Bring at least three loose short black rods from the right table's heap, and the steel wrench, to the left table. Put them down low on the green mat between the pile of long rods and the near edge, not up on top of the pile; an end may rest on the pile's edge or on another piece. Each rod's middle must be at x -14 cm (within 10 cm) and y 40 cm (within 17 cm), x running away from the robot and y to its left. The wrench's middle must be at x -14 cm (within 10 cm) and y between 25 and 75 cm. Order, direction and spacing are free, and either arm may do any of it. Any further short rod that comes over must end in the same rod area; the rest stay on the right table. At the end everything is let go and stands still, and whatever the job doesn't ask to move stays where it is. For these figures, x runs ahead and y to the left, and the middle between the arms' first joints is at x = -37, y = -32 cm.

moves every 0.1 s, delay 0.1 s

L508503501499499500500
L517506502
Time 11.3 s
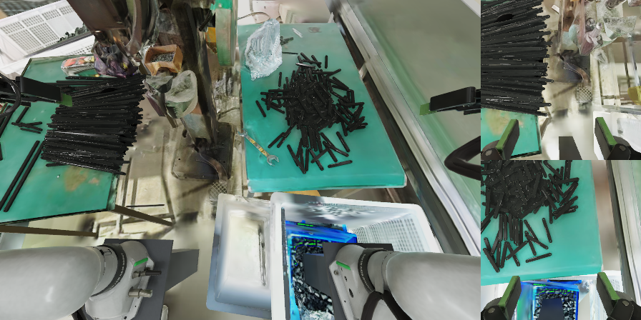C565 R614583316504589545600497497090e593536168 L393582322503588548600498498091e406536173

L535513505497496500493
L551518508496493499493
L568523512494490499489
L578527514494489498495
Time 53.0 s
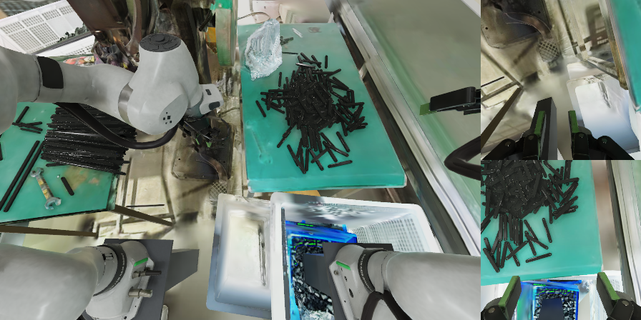C565 R614583316504589545600497497090e593536168 L476638329503600501593497463032e416512245

L586503522499517504500
L586503523499516504500
L587504524499515504500
L587504525499514504500
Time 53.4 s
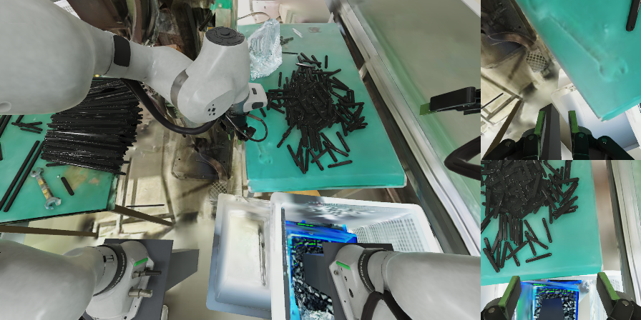C565 R614583316504589545600497497090e593536168 L503638331503600500583498445032e423517260

L587509527499512504500
L587514528500510504500
L574523528500506504500
L561531527501502504500
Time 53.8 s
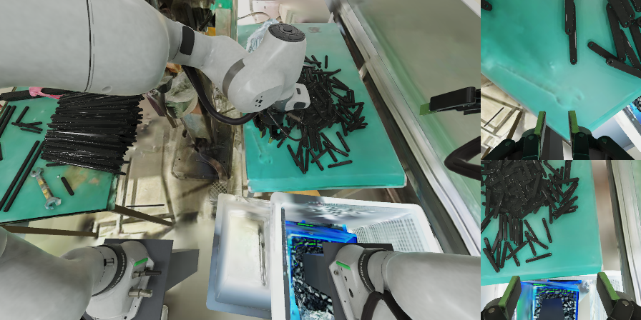C565 R614583316504589545600497497090e593536168 L530640333503600499575497433032e434528274

L537534526501499504500
L519533524502497504500
L504524522503497504500
L497514520504497504500
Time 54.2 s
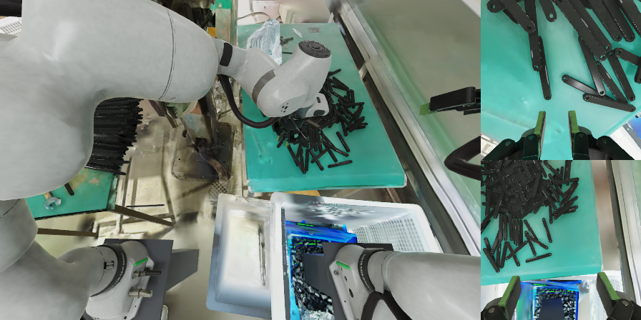C565 R614583316504589545600497497090e593536168 L541651335502600496574496432032e443539282

L494504518504497503500
L494498517504497503500
L494496516505497503500
L493496515505497503500
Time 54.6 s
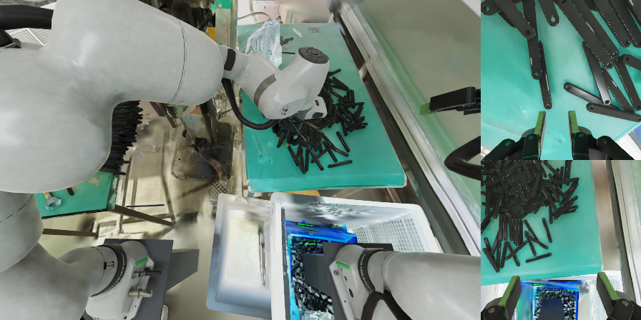C565 R614583316504589545600497497090e593536168 L542653336502600496574496433032e444541283

L493497514504498503500
L492497514504498503500
L492497514504498503500
L492497514504498503500
L492497514504498503500
L492497514504498503500
L493497511503498503500
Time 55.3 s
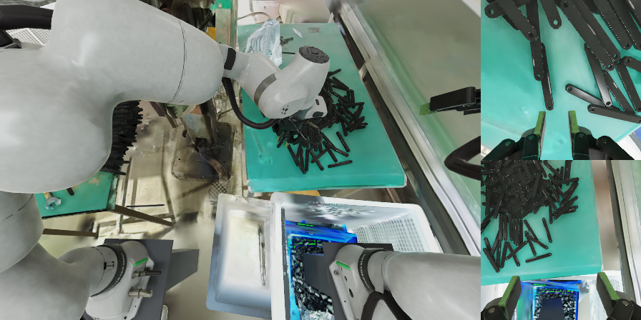C565 R614583316504589545600497497090e593536168 L541653338502600498574497433032e444541283

L495498507502498502500
L497499503
L498499501
L498500500
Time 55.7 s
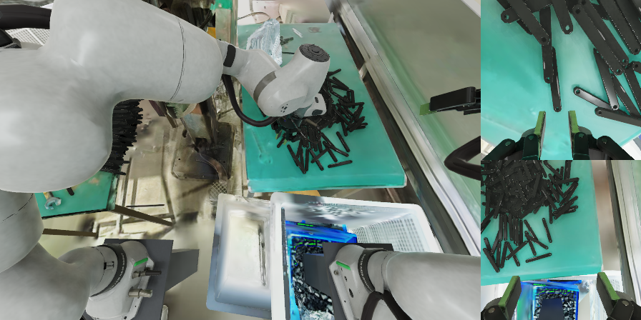C565 R614583316504589545600497497090e593536168 L540652340501600499575499434032e444541283

L498500500
L498500500
L498500500
L498500500
L498500500
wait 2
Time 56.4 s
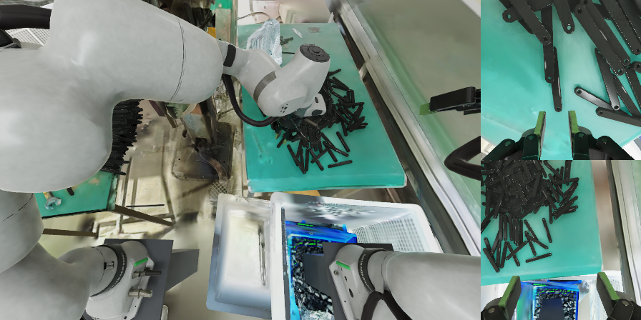C565 R614583316504589545600497497090e593536168 L540652340500600500575500434032e444542283

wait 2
L500507500500495500500
L500513499500492500500
L501516499500491500500
L502518499500494500500
L503517500501496499500
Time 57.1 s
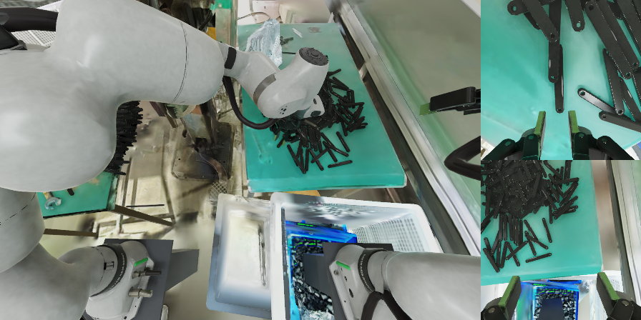C565 R614583316504589545600497497090e593536168 L539656339498600499580501440032e445542284

L505515501
L505513502
L505512502
L504511502
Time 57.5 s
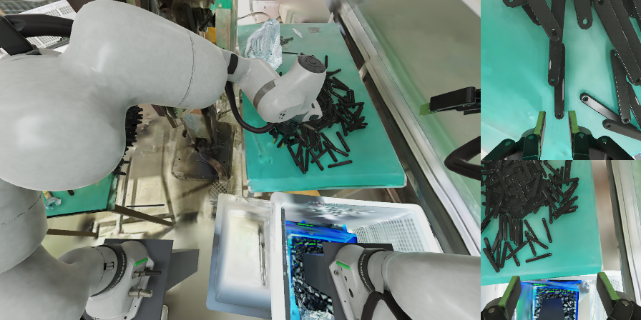C565 R614583316504589545600497497090e593536168 L539659339498600499581501442032e446544285

L504510502
L504507502
L505505502
L505503502
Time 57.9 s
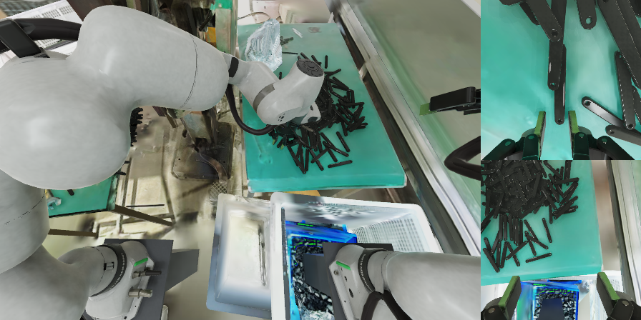C565 R614583316504589545600497497090e593536168 L539661339498600499581501442032e447545285

L505502502
L505502502
L504502502
L503502501
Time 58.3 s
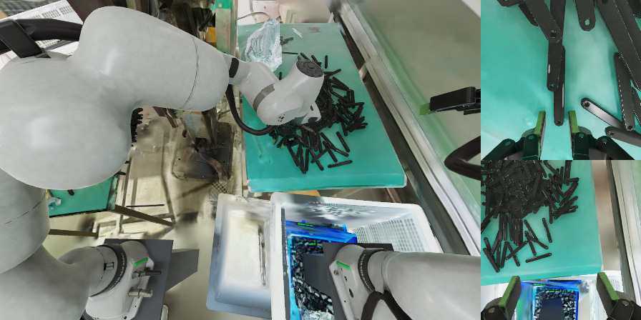C565 R614583316504589545600497497090e593536168 L540661339499600500581501442032e447545285

L502502500
hold
L500501500500500499468
L500501500500500499468
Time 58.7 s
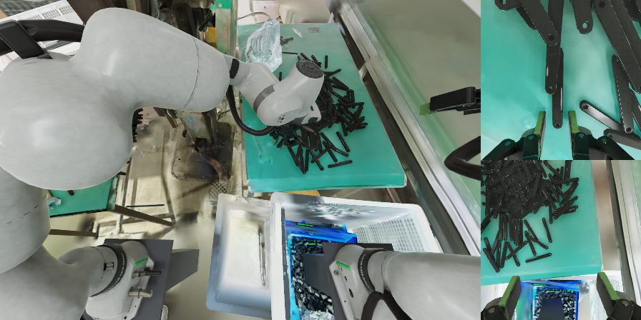C565 R614583316504589545600497497090e593536168 L540662339499600500581501442030e447545285

L500501500500500499471
L500501500500500499481
L500501500500500500488
L500501499500500500488
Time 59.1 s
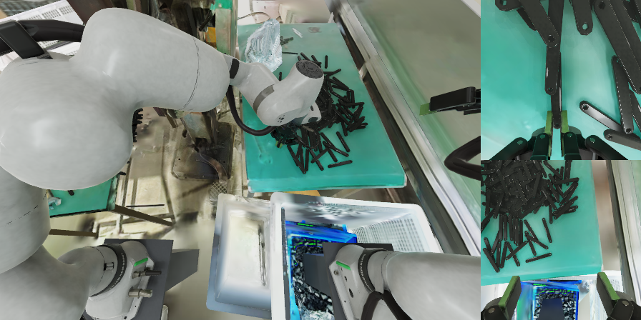C565 R614583316504589545600497497090e593536168 L540662340499600500581500442012e447545285

L500501499500500500488
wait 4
L499500498
L497500496
L493500490
L489499485
L483499476
L476498468
L472491465
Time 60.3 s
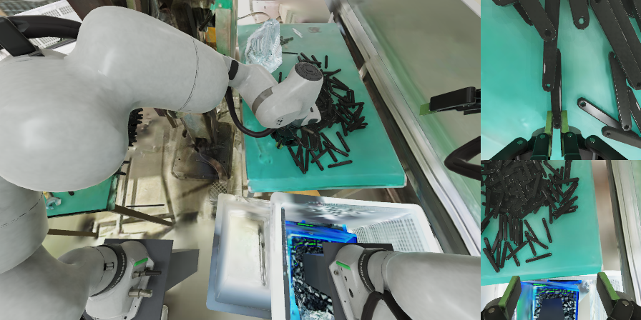C565 R614583316504589545600497497090e593536168 L540662337501600501581500442012e446543283

L469484464
L472471470
L477459477
L483458484
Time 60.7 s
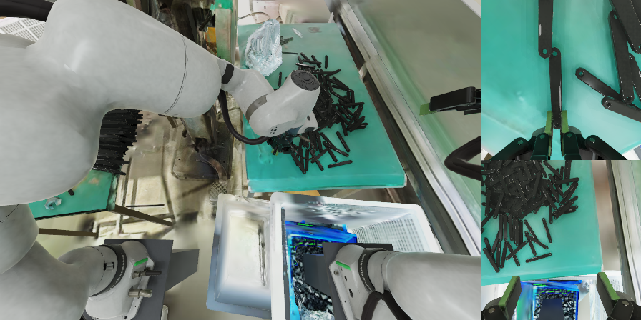C565 R614583316504589545600497497090e593536168 L535658330499600501581501441012e443536279

L485462487
L486475487
L487485488497500500490
L489491489496501501490
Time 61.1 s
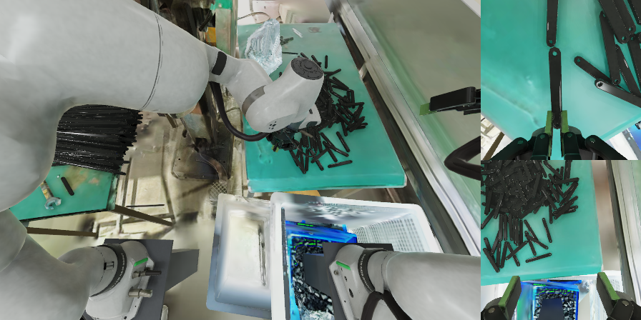C565 R614583316504589545600497497090e593536168 L533650329500600503581502442012e440532276

L490494490496501500490
L491494491496501500490
L492493491496501500490
L493492491496501500490
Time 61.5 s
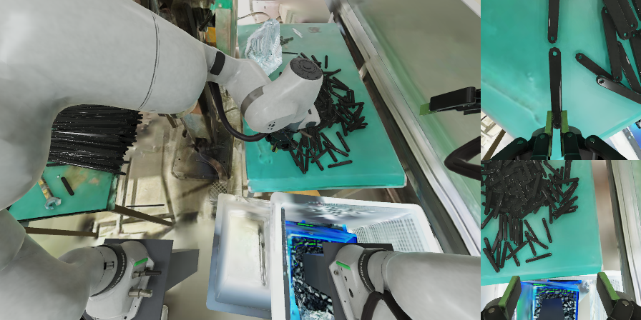C565 R614583316504589545600497497090e593536168 L533651329500600503582502442012e439531275

L493492491496501500490
L493492491497501500490
L493492492497501500490
L493492492497501500490
L493492492497501500490
L493492492497501500490
L493492492497501500490
L493493493497501500490
L493494495
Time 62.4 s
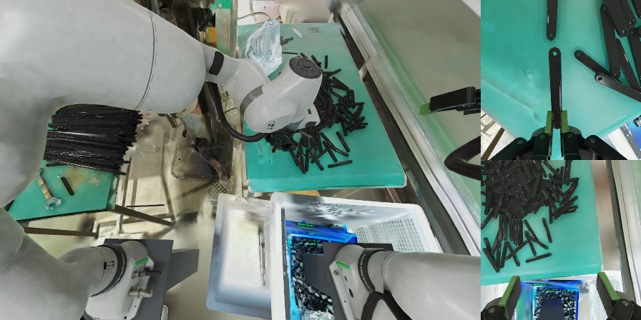C565 R614583316504589545600497497090e593536168 L532650327500600501582500442012e439530275

L495497497
L497499498
L499500498
hold
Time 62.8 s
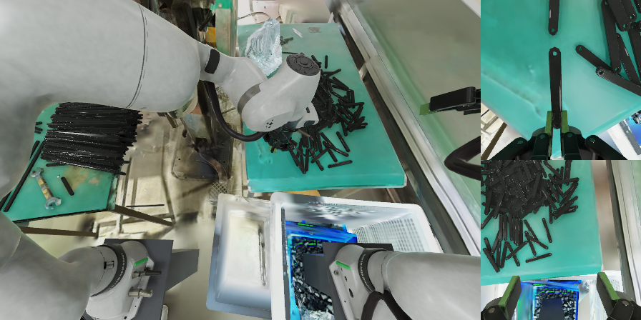C565 R614583316504589545600497497090e593536168 L531649327500600501581500442012e438529274

hold
hold
L491499499
L482498499
L463496499500497500490
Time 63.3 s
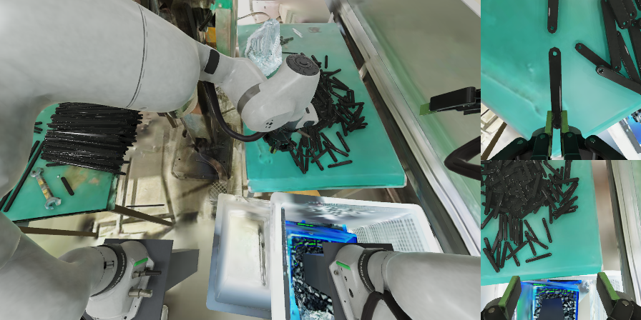C565 R614583316504589545600497497090e593536168 L529649326500600500581500442012e436528273

L448494498500494500490
L431492497501490499490
L419491496502488499490
L411490495503485499490
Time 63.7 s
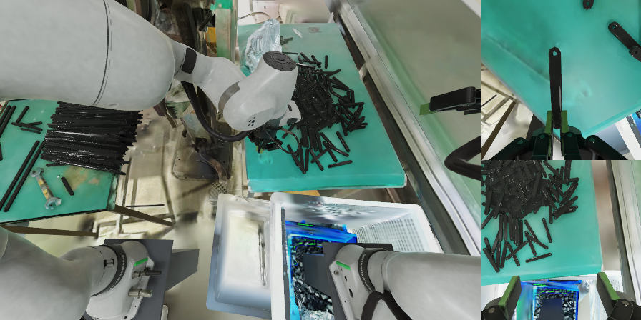C565 R614583316504589545600497497090e593536168 L516648327499600497585500447012e431524270

L408489494503484499490
L407489494504482499490
L408488494504481499490
L409488493504480499490
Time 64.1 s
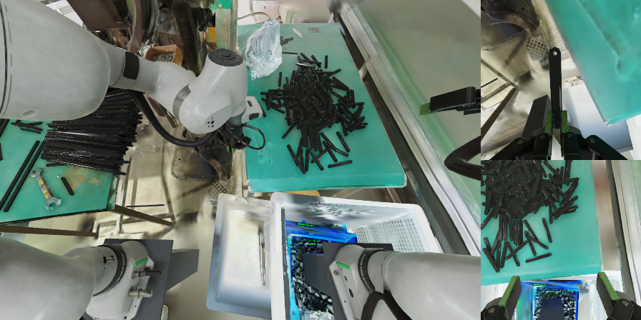C565 R614583316504589545600497497090e593536168 L485646326499600496594500465012e420515255

L411488493504479499490
L412489493505479499490
L413489492505479499490
L414490491505478499490
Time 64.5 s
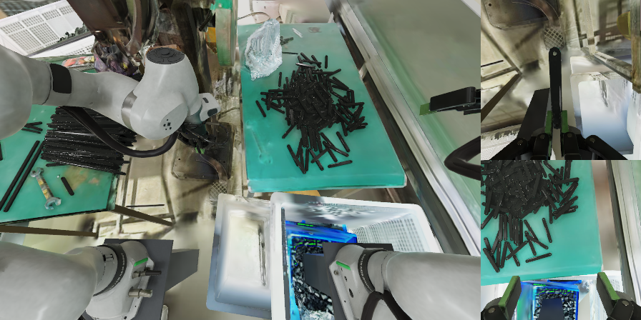C565 R614583316504589545600497497090e593536168 L458645324499600496599500487012e413511241

L415491490505478499490
L415492488504478499490
L416493487504478500490
L417494486504477500490
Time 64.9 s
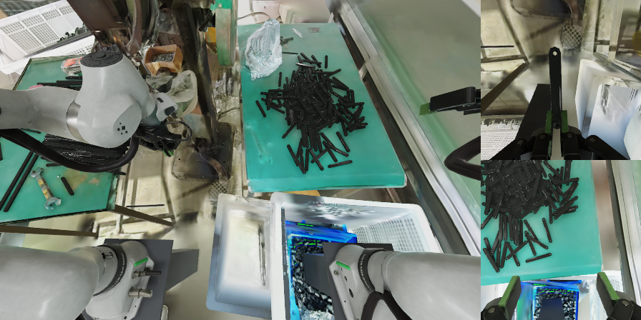C565 R614583316504589545600497497090e593536168 L431643320500600497599501511012e409510228

L417494484504478500490
L417495482504478500490
L415496481503479501490
L414498479503480502490
